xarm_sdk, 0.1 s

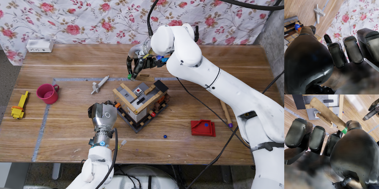R 567 38 360, -42 32 -85, -91 -13 40, 17, tips 3 -158 236, 4 -184 238, 9 -150 145, 31 -152 139, 49 -153 126. L 484 155 218, 50 35 -80, 84 4 54, 27, tips -33 153 226, -32 190 223, -17 159 128, 3 163 122, 21 171 111. Camera 109 -12 1041, 49 1 -87, 2 -100 0
right.set_servo_cartesian([566.6, 37.9, 360.4, 155.1, 20.1, -90.7])
right.set_gripper_position(155)
right.move_thumb(3.0, -157.6, 236.5)
right.move_index(3.5, -184.0, 237.8)
right.move_middle(9.0, -149.7, 144.8)
right.move_ring(30.6, -152.3, 138.6)
right.move_little(49.4, -152.6, 125.9)
left.set_servo_cartesian([484.5, 155.5, 218.3, 145.8, -15.7, 103.4])
left.set_gripper_position(246)
left.move_thumb(-32.7, 152.6, 225.5)
left.move_index(-31.5, 189.6, 223.1)
left.move_middle(-17.0, 158.7, 127.9)
left.move_ring(3.1, 162.6, 122.2)
left.move_little(20.6, 170.9, 110.8)

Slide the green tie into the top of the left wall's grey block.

right.set_servo_cartesian([566.5, 37.3, 359.1, 154.7, 20.3, -90.9])
right.set_gripper_position(0)
right.move_index(3.6, -183.9, 237.7)
right.move_middle(9.1, -149.6, 145.0)
left.set_servo_cartesian([489.4, 134.7, 233.6, 142.7, -15.4, 103.3])
left.set_gripper_position(272)
left.move_thumb(-32.5, 153.3, 225.2)
left.move_index(-31.2, 188.8, 222.8)
